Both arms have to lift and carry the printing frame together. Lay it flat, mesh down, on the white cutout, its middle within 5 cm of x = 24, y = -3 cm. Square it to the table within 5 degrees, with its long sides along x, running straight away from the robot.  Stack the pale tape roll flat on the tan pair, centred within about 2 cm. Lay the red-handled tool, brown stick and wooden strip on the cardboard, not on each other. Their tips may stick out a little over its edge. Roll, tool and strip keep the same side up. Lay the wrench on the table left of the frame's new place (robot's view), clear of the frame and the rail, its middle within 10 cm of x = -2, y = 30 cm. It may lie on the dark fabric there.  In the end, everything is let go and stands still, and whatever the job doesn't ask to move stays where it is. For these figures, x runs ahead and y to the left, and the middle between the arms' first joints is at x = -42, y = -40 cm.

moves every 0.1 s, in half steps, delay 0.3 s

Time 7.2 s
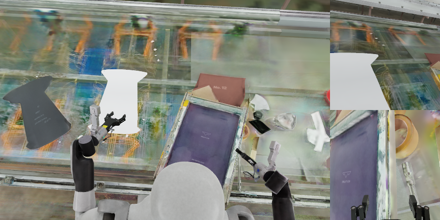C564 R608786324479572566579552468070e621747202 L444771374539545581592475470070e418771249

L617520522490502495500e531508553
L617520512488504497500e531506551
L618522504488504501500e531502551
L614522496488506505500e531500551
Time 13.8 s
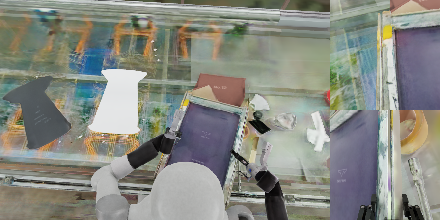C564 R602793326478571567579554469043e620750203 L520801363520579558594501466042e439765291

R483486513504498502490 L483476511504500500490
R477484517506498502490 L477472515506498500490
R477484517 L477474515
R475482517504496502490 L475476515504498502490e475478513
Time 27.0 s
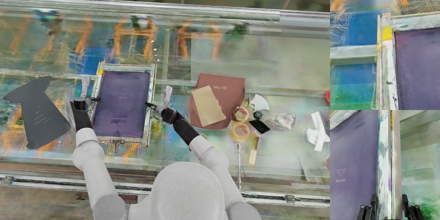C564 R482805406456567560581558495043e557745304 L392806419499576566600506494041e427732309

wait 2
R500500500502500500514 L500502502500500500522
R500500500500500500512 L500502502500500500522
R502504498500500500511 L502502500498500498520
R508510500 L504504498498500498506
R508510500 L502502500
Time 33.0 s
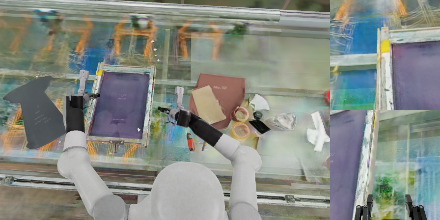C564 R507793390466576555592539503056e592738305 L393794419499576565600507494063e414729301

R589514393493490472500e572476464
R585512396493490474500e568478463
R577510400493490476500e558480463
R566508411493492480500e548480466
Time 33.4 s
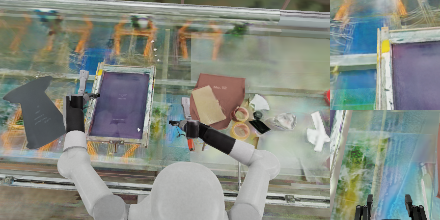C564 R524796370479585549598519509056e607734299 L393794419499576565600507494063e414729301

R552506423493494484500e539484470
R539504444495494488500e527488477
R522502467498496492500e517492485
R511502485e508496494
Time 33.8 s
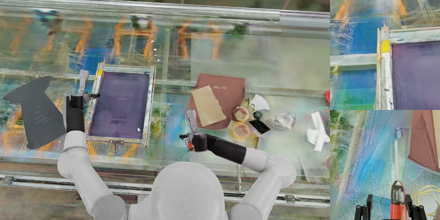C564 R540798349491590543599503515056e619730292 L393794419499576565600507494063e414729301

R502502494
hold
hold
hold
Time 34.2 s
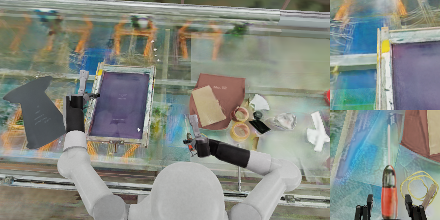C564 R543798345493590542599500516056e621729290 L393794419499576565600507494063e414729301

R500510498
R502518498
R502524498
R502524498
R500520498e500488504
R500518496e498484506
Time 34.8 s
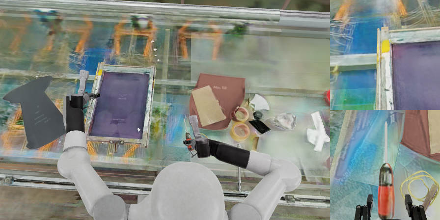C564 R543800345493590542599500517056e622729290 L393794419499576565600507494063e414729301

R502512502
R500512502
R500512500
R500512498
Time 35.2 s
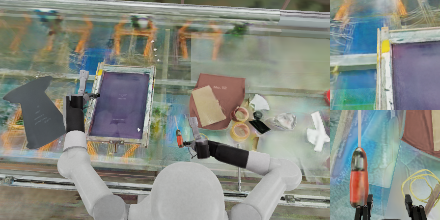C564 R544804345493591542599500517056e621728290 L393794419499576565600507494063e414729301

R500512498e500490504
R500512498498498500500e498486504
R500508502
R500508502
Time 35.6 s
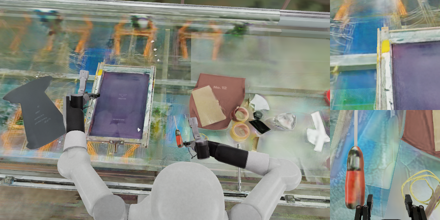C564 R544806345493591542599500516056e621728290 L393794419499576565600507494063e414729301

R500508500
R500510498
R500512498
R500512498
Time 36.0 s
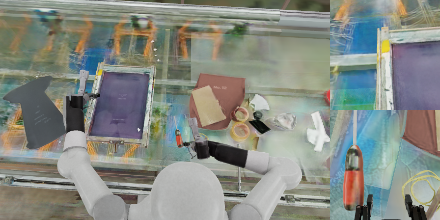C564 R544807345493591541598500517056e621727291 L393794419499576565600507494063e414729301

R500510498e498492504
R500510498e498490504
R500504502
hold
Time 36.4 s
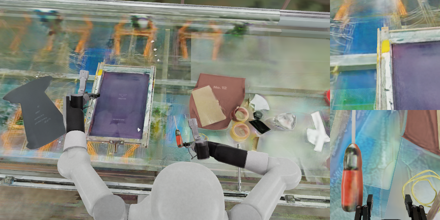C564 R544809345493591541598500517056e621728291 L393794419499576565600507494063e414729301

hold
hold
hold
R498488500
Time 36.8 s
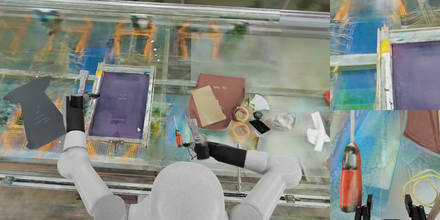C564 R544810345493591541598500517056e620726292 L393794419499576565600507494063e414729301

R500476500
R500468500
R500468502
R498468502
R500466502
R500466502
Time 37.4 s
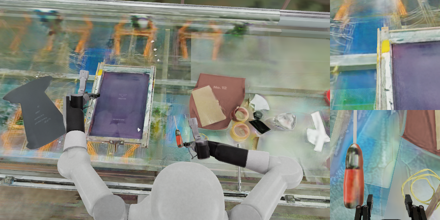C564 R544806345493591541598500517056e621725292 L393794419499576565600507494063e414729301

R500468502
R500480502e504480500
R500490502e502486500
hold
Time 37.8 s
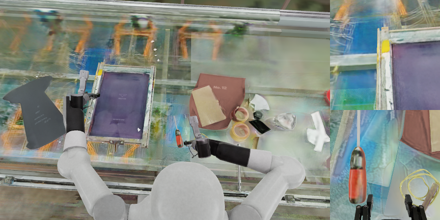C564 R544800345493591541598500517056e622722291 L393794419499576565600507494063e414729301

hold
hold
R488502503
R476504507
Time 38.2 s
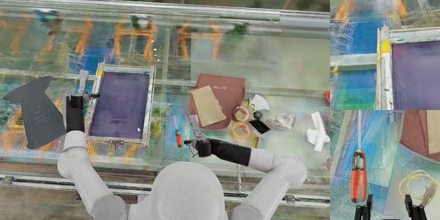C564 R544798345493591541598500517056e621720292 L393794419499576565600507494063e414729301

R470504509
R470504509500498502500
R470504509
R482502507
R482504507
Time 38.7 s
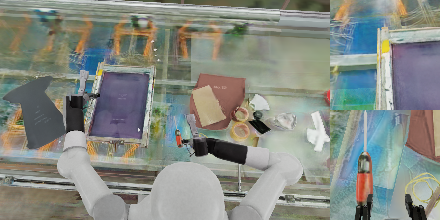C564 R540799346493591541598500518056e618721295 L393794419499576565600507494063e414729301

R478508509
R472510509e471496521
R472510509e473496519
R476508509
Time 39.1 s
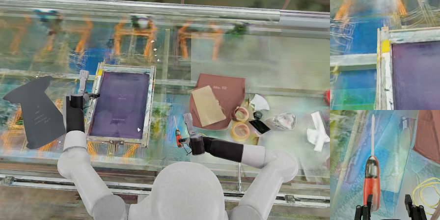C564 R535799348492591542598500518056e615722297 L393794419499576565600507494063e414729301

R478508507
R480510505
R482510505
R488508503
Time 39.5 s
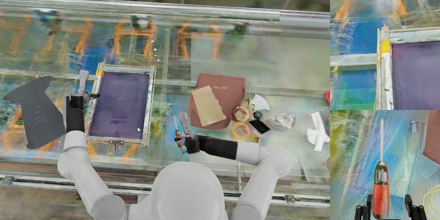C564 R530801350492591542598500518056e610722301 L393794419499576565600507494063e414729301

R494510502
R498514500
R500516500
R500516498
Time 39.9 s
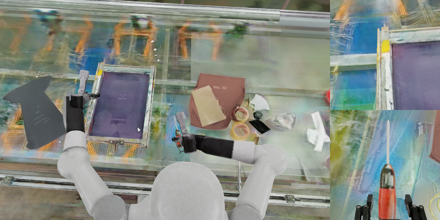C564 R527802351492591542598500518056e607723302 L393794419499576565600507494063e414729301

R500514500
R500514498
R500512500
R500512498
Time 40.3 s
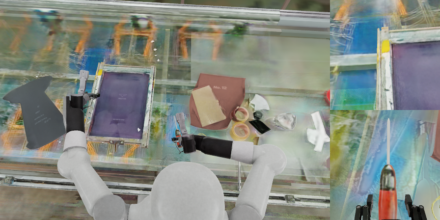C564 R527805351492591542598500518056e606724303 L393794419499576565600507494063e414729301

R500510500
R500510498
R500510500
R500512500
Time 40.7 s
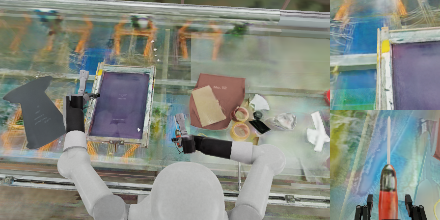C564 R527806351492591542598500518056e606725303 L393794419499576565600507494063e414729301

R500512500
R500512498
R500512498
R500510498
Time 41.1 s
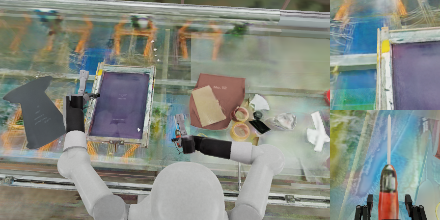C564 R527808351492591542598500518056e606725303 L393794419499576565600507494063e414729301

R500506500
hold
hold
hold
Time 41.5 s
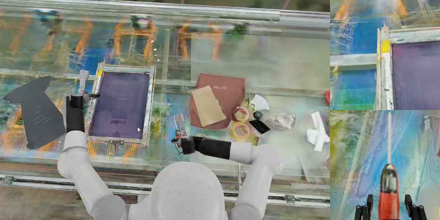C564 R527810351492591541598500518056e605726303 L393794419499576565600507494063e414729301

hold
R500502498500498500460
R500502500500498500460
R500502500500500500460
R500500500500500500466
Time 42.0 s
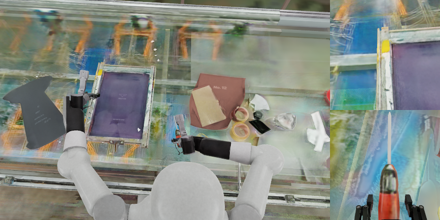C564 R527810351492591541598500518050e605726303 L393794419499576565600507494063e414729301

R500500500500500500466
R500500500500500500466
hold
hold
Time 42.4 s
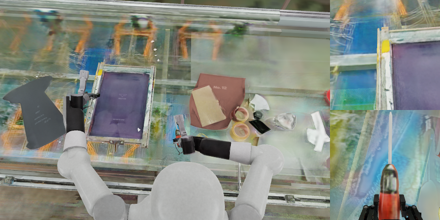C564 R527810351492591542598500519035e606726303 L393794419499576565600507494063e414729301

R500488500
R500476500
R498466502
R498464504
R498464504
R498474506
R498486506
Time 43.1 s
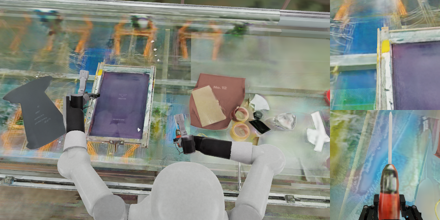C564 R527806350492591541598500519035e606725303 L393794419499576565600507494063e414729301

R498494502
R498494502
R498494502
R498496502
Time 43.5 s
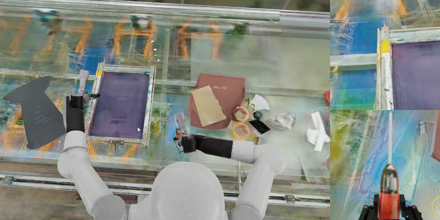C564 R527803351492591541598500519035e607723303 L393794419499576565600507494063e414729301

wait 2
R505500514e500498500
R516500549504498502490e504496498
R539502592508496502490e512494495
R568504621508498502490e516492491
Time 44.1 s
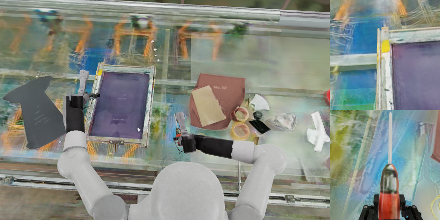C564 R527803351492591541598501519035e607723303 L393794419499576565600507494063e414729301

R599506629506500500490e519490489
R626506620502500498490e521490489
R641506599498502496490e521490487
R642506575494506494490e517490489
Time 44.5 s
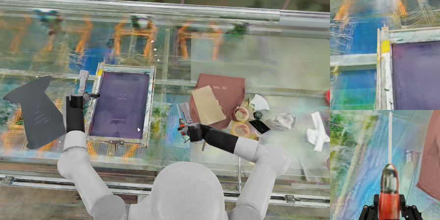C564 R535803370488588545597502523035e609722302 L393794419499576565600507494063e414729301

R619504548492506496490e512492493
R577502526494504498490e508496496
R535502510e504498498
R508502502
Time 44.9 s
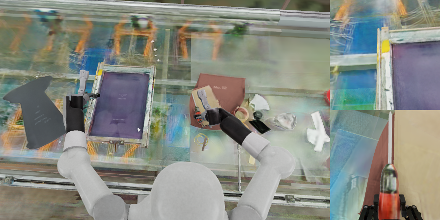C564 R560804388489590543597501523035e612720299 L393794419499576565600507494063e414729301

hold
hold
hold
hold
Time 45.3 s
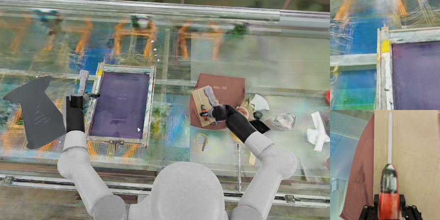C564 R567804390491591541598500521035e613719299 L393794419499576565600507494063e414729301

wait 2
R500504498
R500506498
R500510500
R500512500
R500512498
R500510498
R500510498
R500510498
R500512498
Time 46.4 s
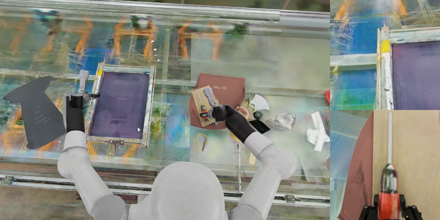C564 R567806390491591541598500521035e613720299 L393794419499576565600507494063e414729301

R500512500
R500510500
R500506500
hold
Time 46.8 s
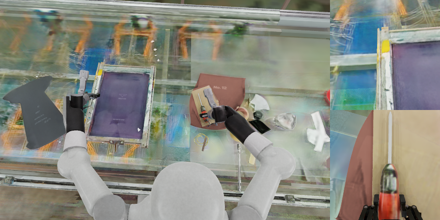C564 R567808390491591541598500521035e613721299 L393794419499576565600507494063e414729301

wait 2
R500502498500500500514
R500500498500500500513
R500500500500500500511
hold
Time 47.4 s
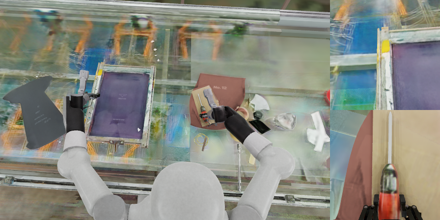C564 R567808390491591541598500521035e613721299 L393794419499576565600507494063e414729301

hold
hold
hold
R498488498
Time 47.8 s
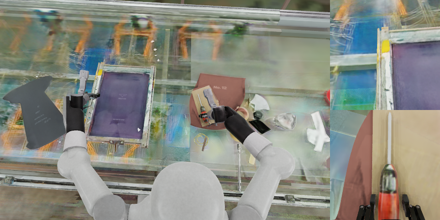C564 R567808390491591541598500521046e613721299 L393794419499576565600507494063e414729301

R498476498
R500466502
R502466504
R500472502
R500472502
R500468502
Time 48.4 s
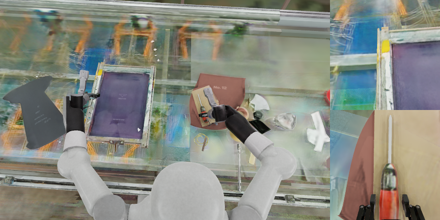C564 R567804389491591541598500522046e613719299 L393794419499576565600507494063e414729301

R500466504
R500466502
R500472502
R500482502
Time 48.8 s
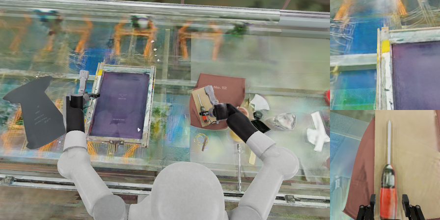C564 R567799390491591541598500521046e614717298 L393794419499576565600507494063e414729301

R498492502
R500498500
hold
R498498500502502500500e500500500
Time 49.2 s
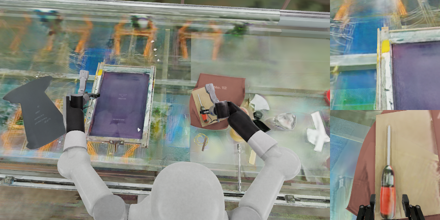C564 R567795390491591541598500521046e615716298 L393794419499576565600507494063e414729301

R490498498506504500500e502500498
R482500495510506502500e506502496
R475504487512510501500e510504492
R475508475512516501500e511506489
R472512459512520503500e513506487
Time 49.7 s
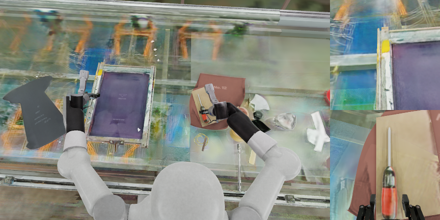C564 R566794390491589544598500519046e615716298 L393794419499576565600507494063e414729301

R477514441508524506500e517506485
R484518423504526506500e517508483
R492520410500530504500e517508483
R499524394494534502500e515508485
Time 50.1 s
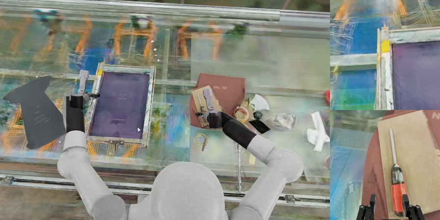C564 R561795385496584554600501506046e618716296 L393794419499576565600507494063e414729301

R506526382490534502500e515506485
R512526377488532503500e515504485
R516522381486528501500e513504485
R515518395484524499500e509504490
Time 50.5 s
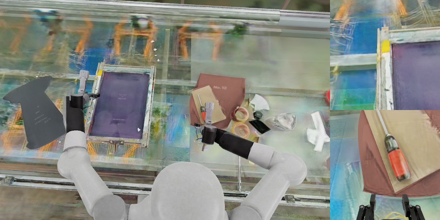C564 R560798367506584553598504482046e621718293 L393794419499576565600507494063e414729301

R512514417486518499500e508504492
R507508448492510498500e504504496
R505506474e502502498
R502504490
